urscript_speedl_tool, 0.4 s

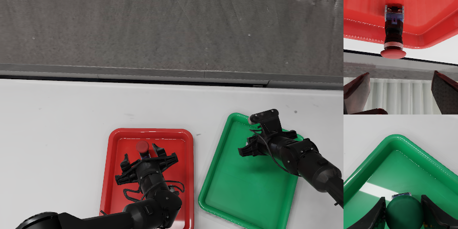R 222 813 338, -17 83 53, 95 -1 31, 37. L -97 782 281, -28 58 76, -93 2 -36, 72. Camera 898, -2 89 46, 100 2 0

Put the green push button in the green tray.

speedl(in_tool([0.000, 0.000, -0.002, 0.00, 0.01, 0.00]), a=5) # right
rq_move(190) # right
speedl(in_tool([0.000, 0.000, 0.000, 0.00, 0.00, 0.00]), a=5) # left
rq_move(64) # left
